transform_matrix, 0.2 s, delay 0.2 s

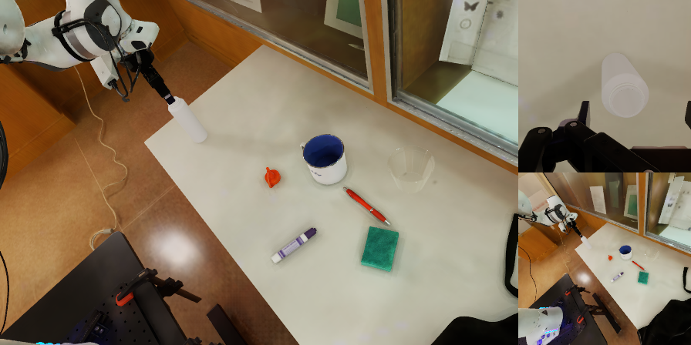R 552 420 191, 0 1 -100, 18 98 1, 87. Camera 411 -416 730, 18 60 -78, 69 -64 -34
matrix: -0.983 0.181 -0.002 0.552 0.181 0.983 0.011 0.420 0.004 0.011 -1.000 0.191; gripper: 0.087

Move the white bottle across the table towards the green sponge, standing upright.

matrix: -0.982 0.187 0.001 0.553 0.187 0.982 -0.005 0.417 -0.002 -0.004 -1.000 0.190
